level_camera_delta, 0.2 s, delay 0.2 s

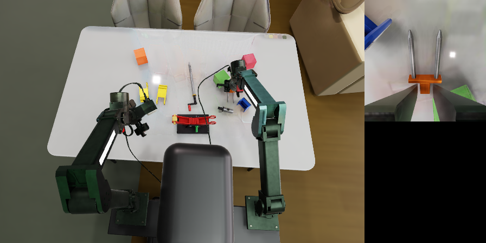R 251 934 521, 2 95 32, -100 0 6, 22. L -186 798 308, 20 91 37, -50 -23 83, 65. Camera 949, -1 94 34, 100 1 0

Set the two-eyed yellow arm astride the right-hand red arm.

R500473496499500500499 L500500500500500500501
